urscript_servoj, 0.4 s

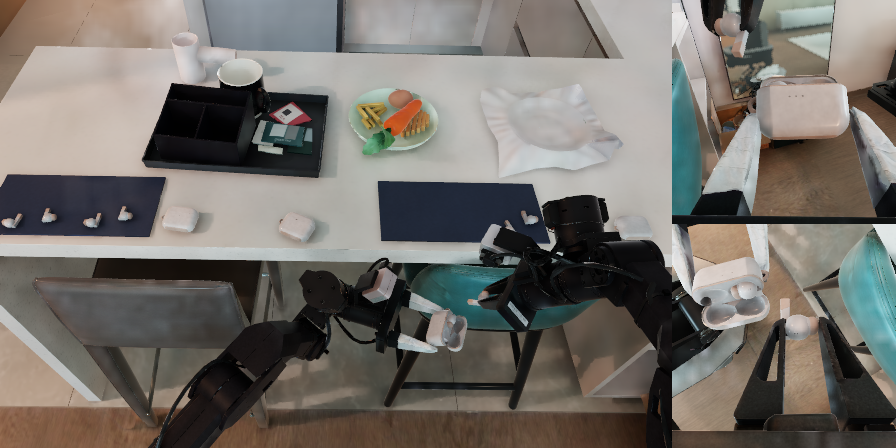R joints 7 120 -101 52 28 -48, 399 -207 80, 27 49 -83, 87 -49 -1, 23. L joints -36 169 -109 -80 -69 -22, 371 -136 23, -29 -95 9, -96 29 -1, 59. Camera 5 15 751, 61 2 -79, 6 -100 2
servoj([0.1145, 2.0887, -1.7683, 0.9101, 0.4845, -0.8332]) # right
rq_move(196) # right
servoj([-0.6284, 2.9443, -1.9069, -1.3975, -1.1992, -0.3921]) # left
rq_move(105) # left

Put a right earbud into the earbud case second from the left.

servoj([0.1732, 2.0649, -1.8137, 1.0823, 0.4429, -0.9489]) # right
rq_move(255) # right
rq_move(207) # left
